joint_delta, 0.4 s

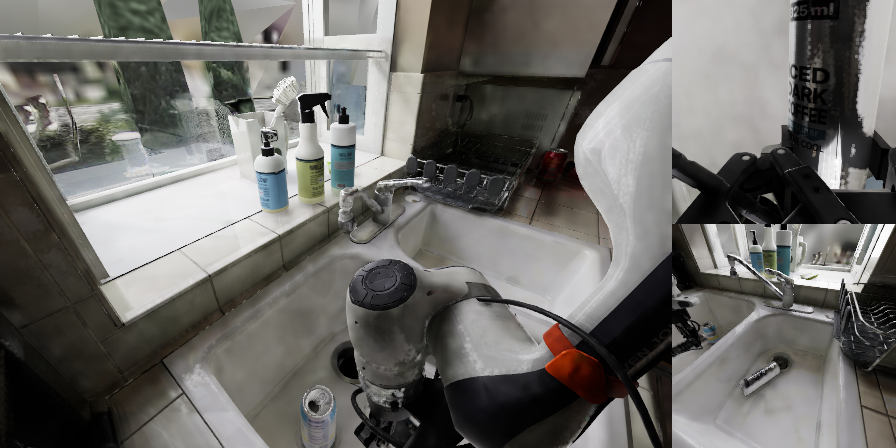R joints 14 22 19 -130 -17 141 52, 412 274 -132, -9 -11 -99, 10 99 -12, 53. Camera 343 493 400, 58 -62 -52, -73 -69 0

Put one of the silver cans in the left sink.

R555622444551423566568501
